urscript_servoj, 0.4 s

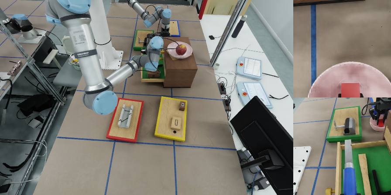R joints 47 -74 106 -44 147 -6, 387 -185 242, -17 62 -77, 98 7 -17, 23. L joints -43 -122 -86 -100 -118 33, 533 254 42, 0 0 -100, -100 2 0, 29. Camera 415 -1131 1006, -2 57 -82, 100 5 1
servoj([0.8270, -1.2856, 1.8512, -0.7720, 2.5605, -0.0988]) # right
rq_move(188) # right
servoj([-0.7427, -2.1253, -1.4971, -1.7488, -2.0632, 0.5792]) # left
rq_move(172) # left

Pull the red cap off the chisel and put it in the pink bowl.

rq_move(255) # right
servoj([-0.7373, -2.1276, -1.4886, -1.7574, -2.0601, 0.5756]) # left
rq_move(255) # left
